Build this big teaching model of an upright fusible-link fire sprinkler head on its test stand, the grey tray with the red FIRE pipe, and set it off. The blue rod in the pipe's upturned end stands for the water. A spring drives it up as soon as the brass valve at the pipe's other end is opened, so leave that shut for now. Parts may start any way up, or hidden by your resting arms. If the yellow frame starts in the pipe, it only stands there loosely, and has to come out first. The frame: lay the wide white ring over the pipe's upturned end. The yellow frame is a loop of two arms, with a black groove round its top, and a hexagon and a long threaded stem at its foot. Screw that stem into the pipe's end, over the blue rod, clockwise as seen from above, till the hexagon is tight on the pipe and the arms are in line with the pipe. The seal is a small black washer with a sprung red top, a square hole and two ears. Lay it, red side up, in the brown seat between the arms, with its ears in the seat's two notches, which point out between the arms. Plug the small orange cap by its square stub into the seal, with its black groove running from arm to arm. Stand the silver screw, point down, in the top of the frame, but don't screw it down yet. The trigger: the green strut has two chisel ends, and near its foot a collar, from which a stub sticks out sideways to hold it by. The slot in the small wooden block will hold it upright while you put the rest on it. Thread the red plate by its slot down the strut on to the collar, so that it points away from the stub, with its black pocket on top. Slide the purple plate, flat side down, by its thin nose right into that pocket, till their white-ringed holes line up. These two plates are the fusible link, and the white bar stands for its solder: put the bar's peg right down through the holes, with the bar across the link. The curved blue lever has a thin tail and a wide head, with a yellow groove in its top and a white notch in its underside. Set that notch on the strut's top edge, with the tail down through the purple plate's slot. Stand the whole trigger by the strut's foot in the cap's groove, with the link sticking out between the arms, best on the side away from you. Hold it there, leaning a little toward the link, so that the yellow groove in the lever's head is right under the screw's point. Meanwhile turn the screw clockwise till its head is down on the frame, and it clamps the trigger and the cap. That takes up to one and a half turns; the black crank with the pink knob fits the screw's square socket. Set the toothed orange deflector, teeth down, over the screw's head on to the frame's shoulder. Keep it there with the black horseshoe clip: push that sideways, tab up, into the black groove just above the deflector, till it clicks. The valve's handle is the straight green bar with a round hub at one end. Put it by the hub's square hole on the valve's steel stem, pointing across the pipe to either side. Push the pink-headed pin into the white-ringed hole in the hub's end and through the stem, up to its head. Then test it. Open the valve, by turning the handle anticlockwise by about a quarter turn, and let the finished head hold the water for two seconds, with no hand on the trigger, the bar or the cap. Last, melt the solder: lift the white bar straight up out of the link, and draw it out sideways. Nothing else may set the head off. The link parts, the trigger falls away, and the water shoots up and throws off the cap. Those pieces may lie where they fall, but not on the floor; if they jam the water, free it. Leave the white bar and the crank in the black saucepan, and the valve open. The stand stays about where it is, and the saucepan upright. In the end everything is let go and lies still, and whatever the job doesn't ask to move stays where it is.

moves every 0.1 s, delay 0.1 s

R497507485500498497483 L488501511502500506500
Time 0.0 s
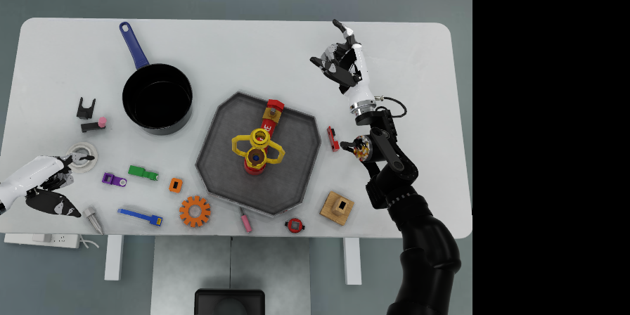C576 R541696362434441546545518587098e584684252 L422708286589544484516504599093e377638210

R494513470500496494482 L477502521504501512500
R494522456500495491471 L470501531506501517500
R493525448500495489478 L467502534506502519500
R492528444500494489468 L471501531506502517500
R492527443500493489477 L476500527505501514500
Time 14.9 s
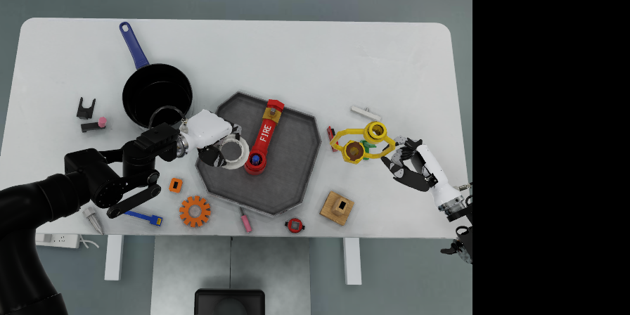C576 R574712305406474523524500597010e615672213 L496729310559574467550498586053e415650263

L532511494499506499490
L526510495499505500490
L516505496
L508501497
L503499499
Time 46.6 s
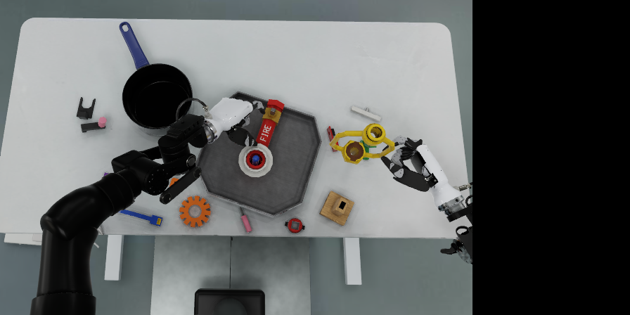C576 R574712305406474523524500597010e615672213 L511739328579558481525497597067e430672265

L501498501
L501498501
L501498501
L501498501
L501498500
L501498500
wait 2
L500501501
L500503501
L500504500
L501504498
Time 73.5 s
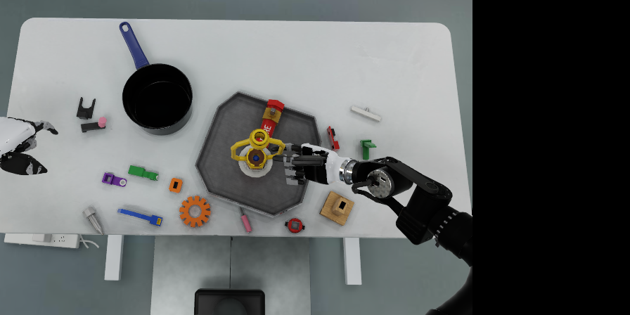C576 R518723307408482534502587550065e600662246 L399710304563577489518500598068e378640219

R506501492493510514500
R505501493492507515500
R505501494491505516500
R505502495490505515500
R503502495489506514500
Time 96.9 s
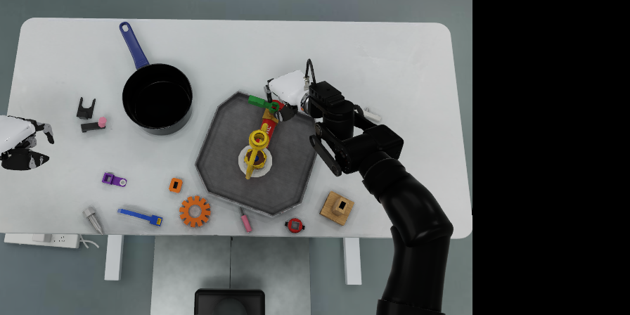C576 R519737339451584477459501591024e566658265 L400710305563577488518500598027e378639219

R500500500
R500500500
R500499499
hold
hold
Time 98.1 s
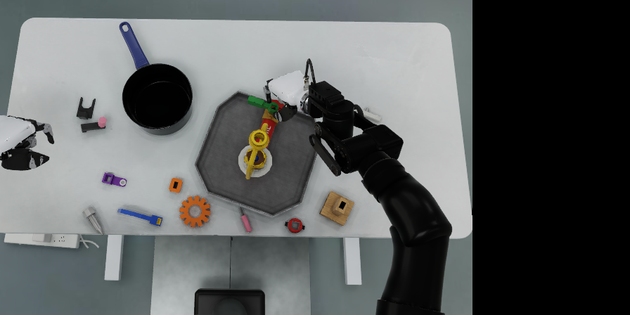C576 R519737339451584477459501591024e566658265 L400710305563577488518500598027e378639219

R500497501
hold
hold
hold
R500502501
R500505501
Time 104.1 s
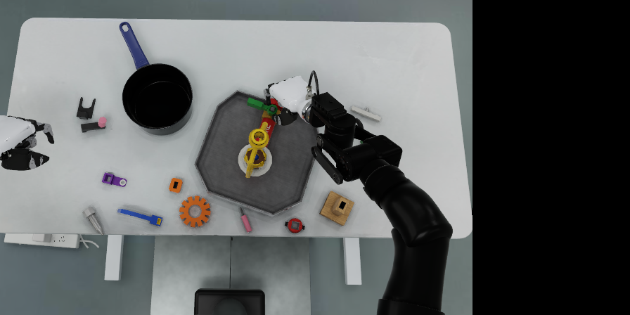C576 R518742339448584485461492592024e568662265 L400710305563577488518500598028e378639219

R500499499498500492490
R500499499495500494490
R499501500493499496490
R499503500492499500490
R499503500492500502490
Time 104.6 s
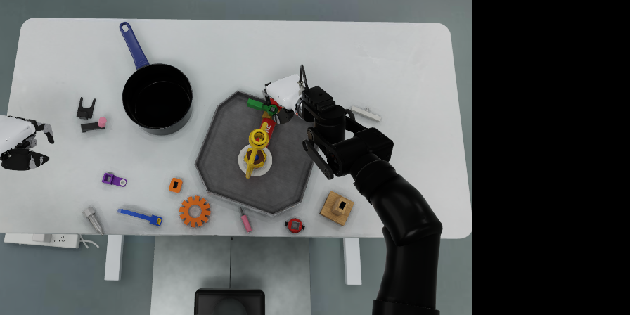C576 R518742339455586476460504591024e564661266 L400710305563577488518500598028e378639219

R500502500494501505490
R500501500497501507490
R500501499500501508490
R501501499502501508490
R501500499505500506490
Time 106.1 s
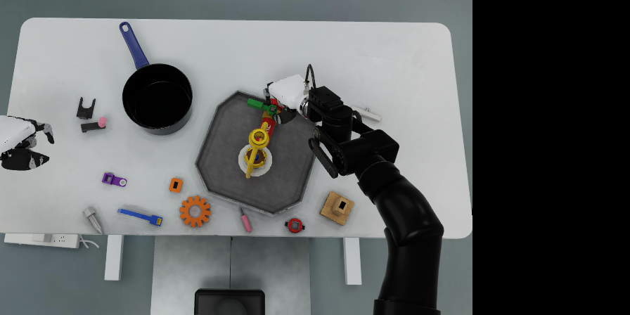C576 R518742339449583478460500592024e565662265 L400710305563577488518500598028e378639219

hold
hold
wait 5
R500500500500500500516
R500500500500500500516
R500500500500500500513
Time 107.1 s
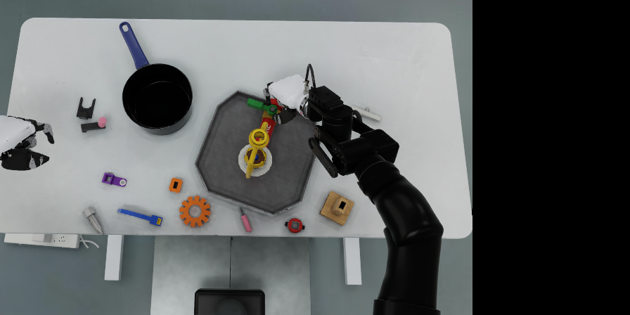C576 R519742339449583478460500592028e565662265 L400710305563577488518500598028e378639219

hold
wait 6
R500491500 L513505495502504501500
R500481500 L527511491503509503500
R507474500 L541517484504513504500
R512473497501501501500 L548520482505515505500
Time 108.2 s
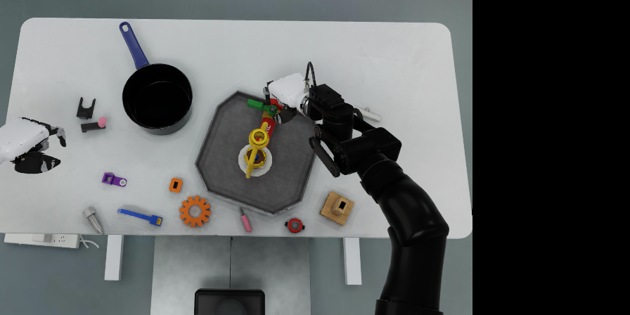C576 R519737338449583477460500591029e569658264 L409713302558580486529496596028e378640220

R529477490500503502500 L553522479504517505500
R542481485500505504500 L553522480505517505500
R554482481500506504500 L554522480505518505500
R557482479499506504500 L555523479504518505500
R558481479500506504500 L556523479504518505500
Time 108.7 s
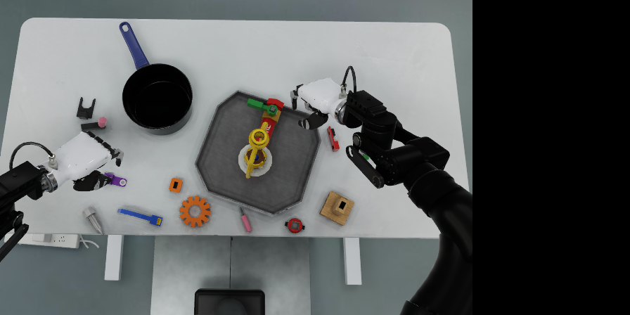C576 R535729331444580479465500593029e584649258 L433723295545587479554492584028e380641225

R558481478500506504500 L556523478505518505500
R558481477500506504500 L556522478505518505500
R557481477499506504500 L557522477504518504500
R557482477499506504500 L557522478504518504500
R557482477500506504500 L557523477504518505500
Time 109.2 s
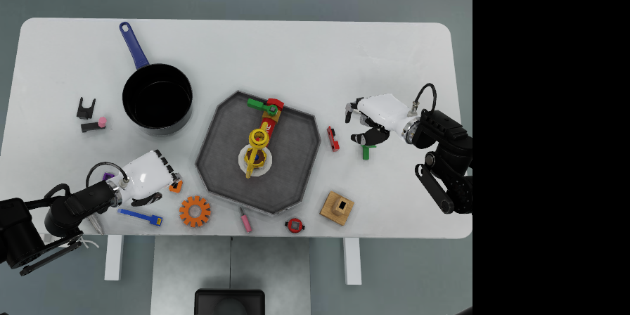C576 R566719319436575483473499596029e602642241 L464734287527593477579492561028e390647243

R555483478500506504500 L557524476505519506500
R552484480500506503500 L557523476505519505500
R543486483500505502500 L554522477504517505500
R536488486500504502500 L551520479504516505500
R528491489500503502500 L544515482504514503500
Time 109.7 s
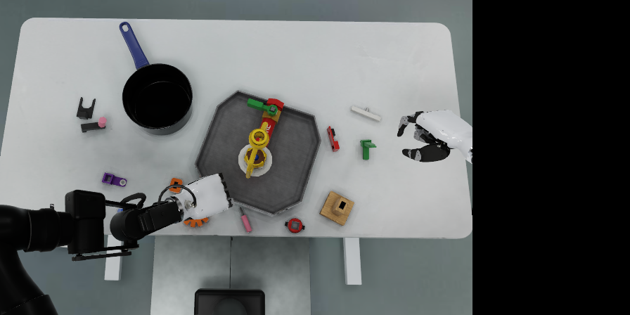C576 R588712310431571487481499598029e610641228 L490745278510597480594497535028e407656259

R523493491500503502500 L538512486503512502500
R513496495 L529510489502509502500
R506499498 L524507491502508502500
L514503495502504501500
L506500498
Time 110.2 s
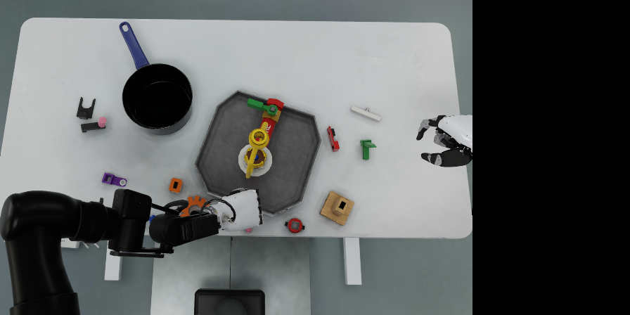C576 R594710308429570489483499599029e611641225 L502750274503598483598500521028e421660265

L502499500
hold
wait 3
L501507500
L501516499
L500519498
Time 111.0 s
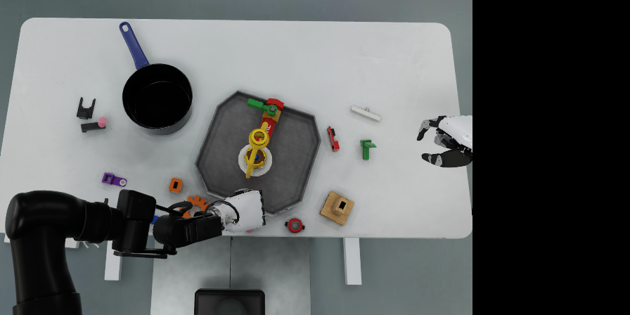C576 R594711308429570489483499599029e611641225 L503752274504599484598499521028e422662265

L499517497
L499513498
L499510498
L499506499
L498503499
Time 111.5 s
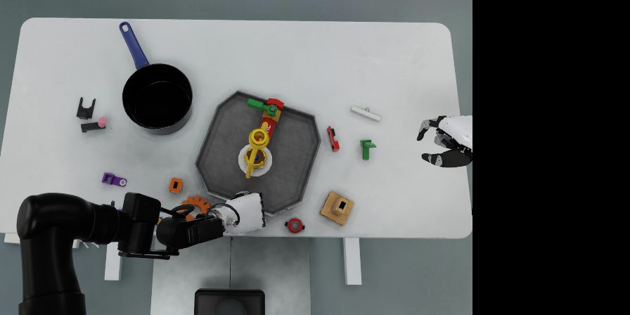C576 R594711308429570489483499599029e611641225 L504758273504599484598499521028e424666265

L498502499
L498502499
L498502500
L498502500
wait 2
L498502499499499500500
L497502499
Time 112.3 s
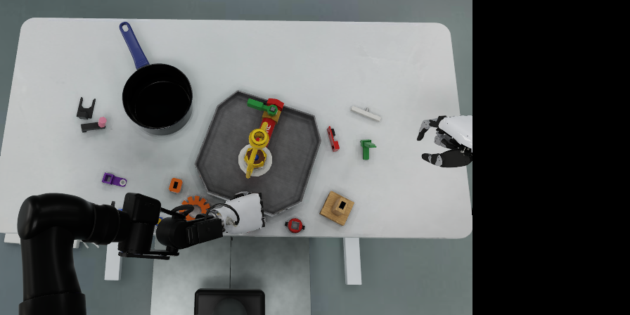C576 R594711308429570489483499599030e611641225 L503758273504599484598499521028e424666265

L497501500
L498501500
hold
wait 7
L499501500499500501469
L499501500499500501469
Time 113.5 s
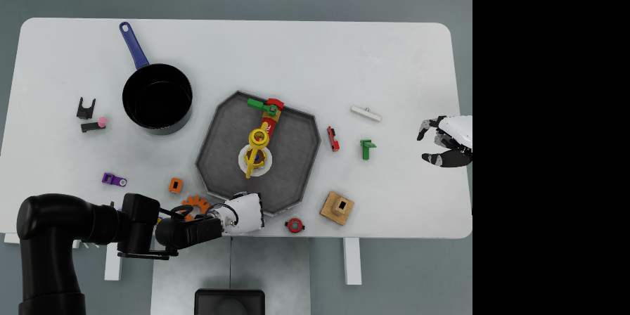C576 R594711308429570489483499599030e611641225 L503758273504598483598500522020e423667264

L501499501500500500493
L501499501501500500493
L501499501501500500493
L501499501
L501499501
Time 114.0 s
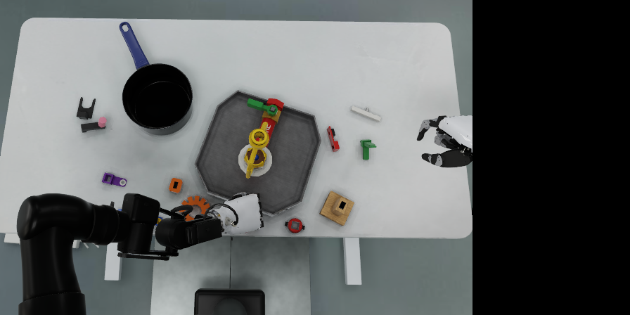C576 R594711308429570489483499599030e611641225 L502759273504598482598500522011e423666265

L501499501
L501499501
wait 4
L501489500
L500480500
L500474502
L499474502499499500493
L500484502
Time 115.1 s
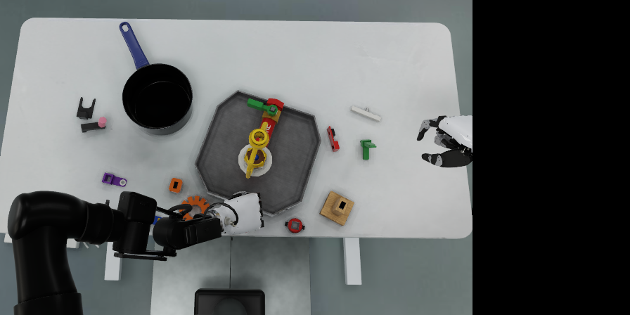C576 R594711308429570489483499599030e611641225 L502751272503598482598501522011e422662265

L501493502
L500498500
hold
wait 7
L496485503500499500493
R500499500499500499500 L491470505500497500493
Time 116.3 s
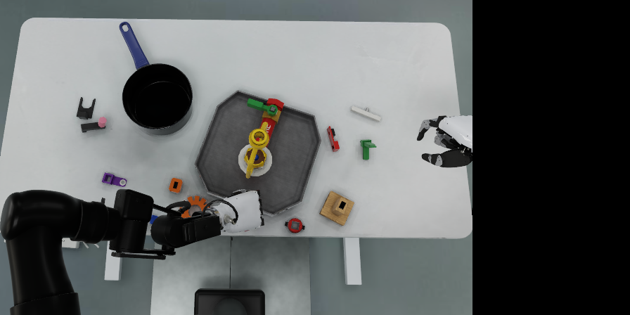C576 R594711308429570489483499599030e611641225 L501747272503598481597501523011e419656264

L485453512502496500493
L481445515502495500493
L478441519503494500493
L476442520503493500493
L473446522504492500493
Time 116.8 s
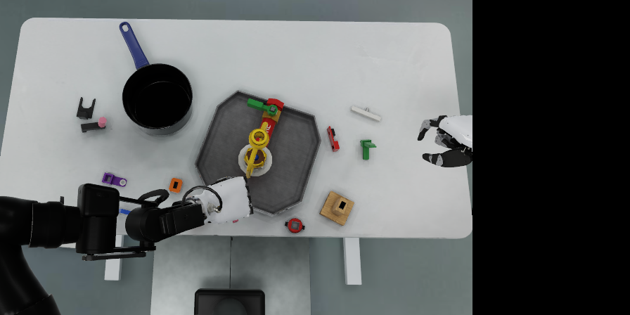C576 R594710308430570488483500599030e611640225 L494724277505598481595501530011e409642259

L470451524504491500493
L469465524503491499493
L470478523503491499493
L475494518502492500493
L479504514502493500493
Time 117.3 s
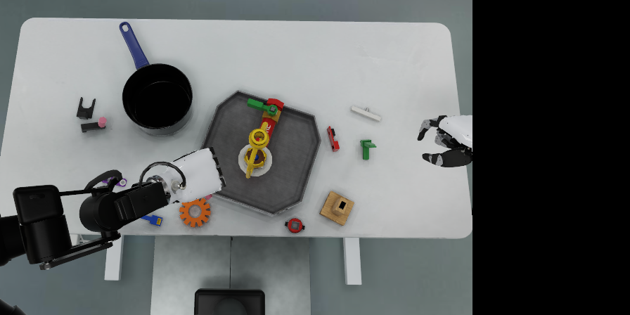C576 R594710308430570488483500599030e611640225 L480707286508599486590499543011e397632247

L487506507501496500493
L494504502
L498502500
L498502500
L498502500
L498502500
L499502500
hold
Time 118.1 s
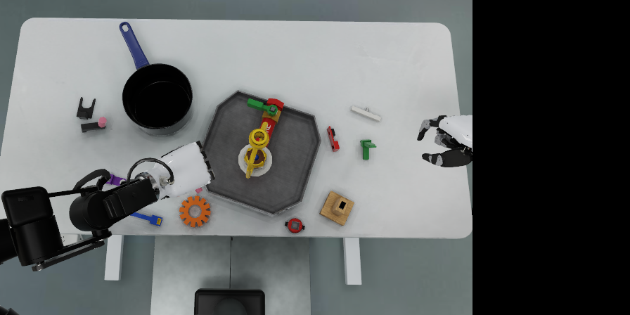C576 R594710308430570488483500599030e611640225 L476708288508599488588498547011e395633245

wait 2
R488500497496503504500
R476500494492507507500
R464498491488511510500
R457497489486513512500
R452496488485513513496
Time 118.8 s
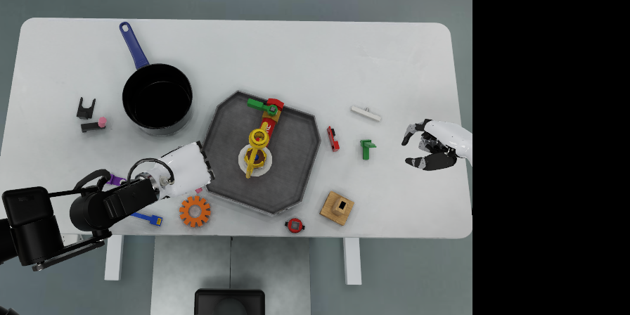C576 R583711305421561488496513599030e611639224 L476708288508599488588498547011e395633245

R452497488485514513500
R452497488485514513500
R453498489484513513500
R452498489484513513500
R452499489485513513500
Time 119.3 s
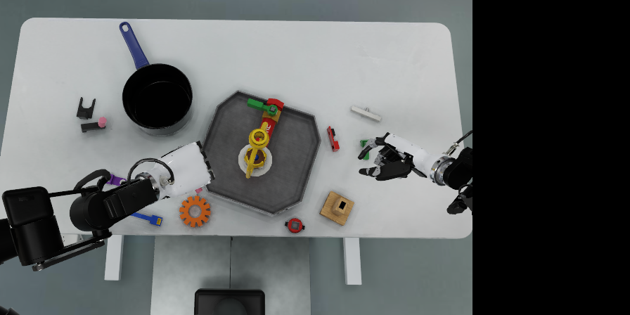C576 R559710298407538497515544589030e610638225 L476708288508599488588498547011e395633245

R452499488485513513500
R452499488484514513500
R452500487484513513500
R452501487484513513500
R453501487484513512500
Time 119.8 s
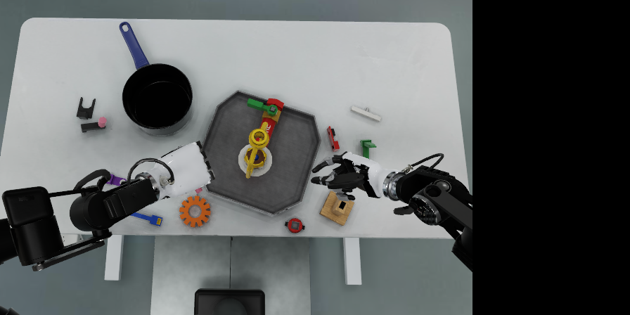C576 R532708290402514517522574563030e606638232 L476708288508599488588498547011e395633245

R452501487484513512500
R452501487484514513500
R452502486484513513500
R452503486483513513500
R452503485483513513500
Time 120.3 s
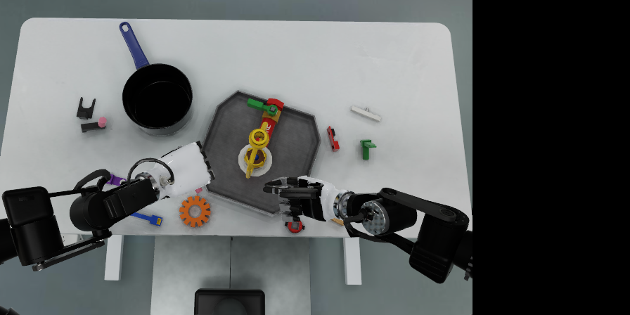C576 R507707284408500540514593533030e600641243 L476708288508599488588498547011e395633245

R456503485485512511500
R459504486486510510500
R466503489488508509500
R472503491490507507500e481507517
R477502500494504504500e479499516
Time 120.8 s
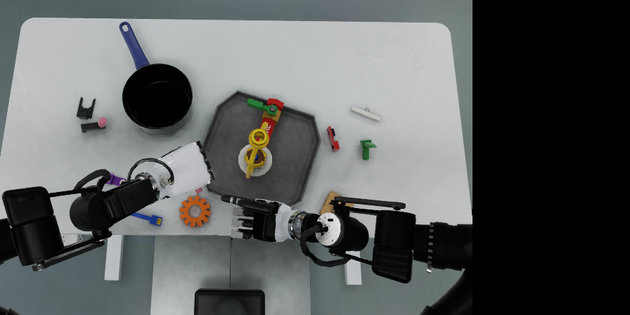C576 R490707279418496557502599510030e592648253 L476708288508599488588498547011e395633245

R478500509
R487500510
R495500503
hold
hold
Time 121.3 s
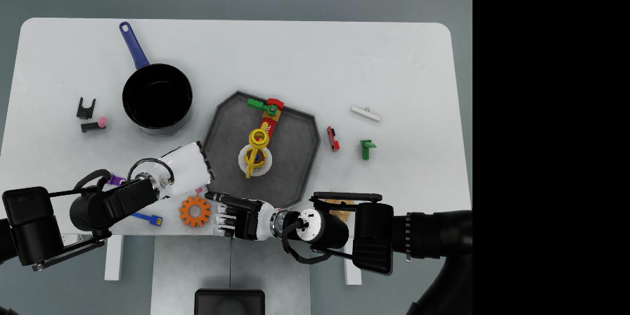C576 R483707281419496558500600507030e585648258 L476708288508599488588498547011e395633245

hold
R496501504499501499500
R491501508499501498500
R490499508
R492499506e487491505
R493500505e488490504
R493499505
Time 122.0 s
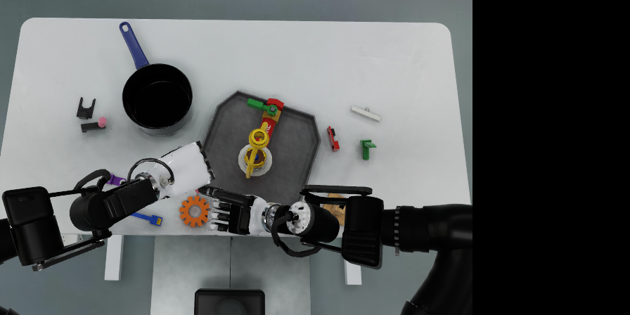C576 R479707284419498559502600506030e581647260 L476708288508599488588498547011e395633245

R495499503
hold
hold
hold
hold
R500500500500500500473
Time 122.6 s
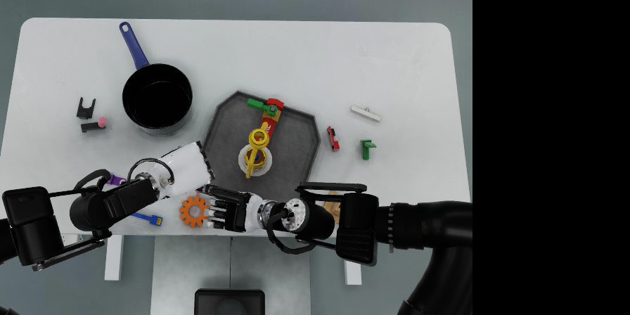C576 R477707285419498559502600506030e579646260 L476708288508599488588498547011e395633245

R500500500500500500473
R501501500500500500493
R501500500500500500493
R500500500500500500493
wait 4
L500500500500500500518
L500500500500500500518
L500500500500500500513
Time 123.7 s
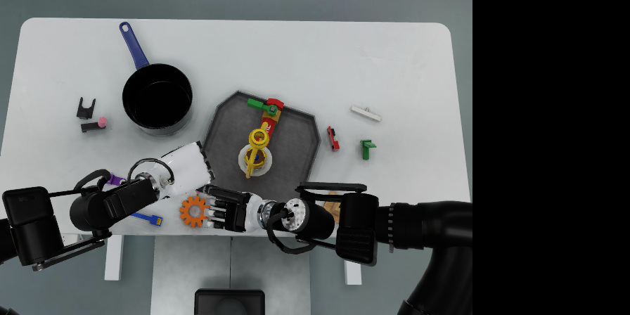C576 R477707285419498559502600506013e579646260 L476708288508599488588498547018e395632245

hold
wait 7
L499491502
L498482503
L498468506
L498462506
